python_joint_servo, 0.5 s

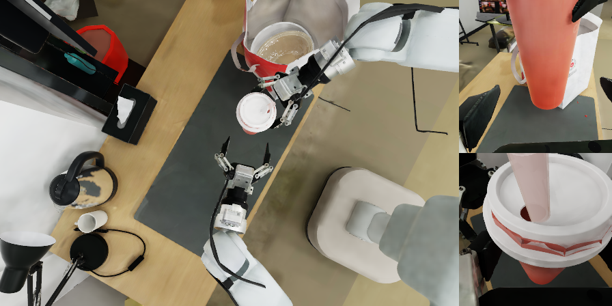R joints 77 59 -112 69 114 -20 -44, 677 -74 427, 46 72 -52, 84 -54 0, 75. L joints -26 -56 38 -63 -64 28 55, 662 -26 369, 20 -93 -31, -98 -22 2, 97. Camera 673 62 1063, 3 -5 -100, -90 -44 0
right.servo_j([1.348, 1.034, -1.958, 1.209, 1.992, -0.349, -0.760])
right.gripper.move(0.075)
left.servo_j([-0.459, -0.980, 0.664, -1.100, -1.113, 0.490, 0.960])
left.gripper.move(0.097)

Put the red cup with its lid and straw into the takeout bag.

right.servo_j([1.361, 1.026, -1.984, 1.160, 1.970, -0.396, -0.797])
right.gripper.move(0.034)
left.servo_j([-0.525, -0.862, 0.706, -1.135, -1.156, 0.504, 1.043])
left.gripper.move(0.098)
